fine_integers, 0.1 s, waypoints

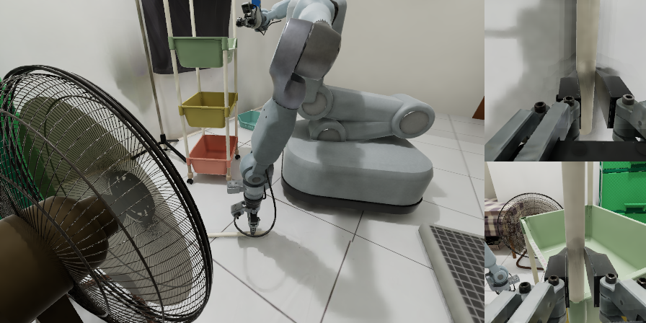R 328 -133 730, 34 93 -15, 94 -34 -2, 15. L 140 466 14, 0 0 -100, 26 -97 0, 15. Camera 76 1033 657, 16 -85 -50, -98 -19 0
32826,-13266,72961,-15984,-10978,-13539,1472,14048,46644,1393,-31114,-4071,65,1506

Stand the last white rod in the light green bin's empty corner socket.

32627,-13195,71915,-15915,-11130,-13699,165,14378,46518,3774,-31130,-4073,132,293
